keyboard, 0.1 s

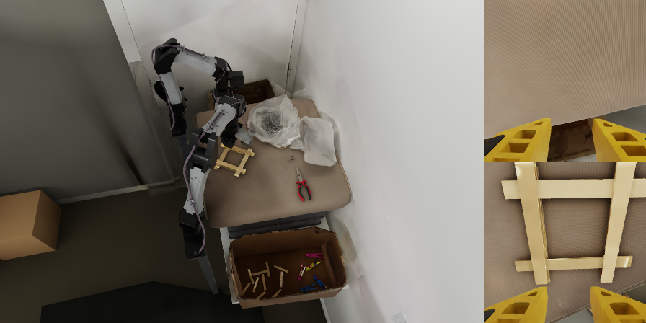R -51 1156 850, -2 100 -2, -39 -3 -92, 31. L -99 1191 1100, -2 100 0, -100 -2 6, 32. Camera 1262, 0 84 54, 100 0 0

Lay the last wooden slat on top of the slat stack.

-
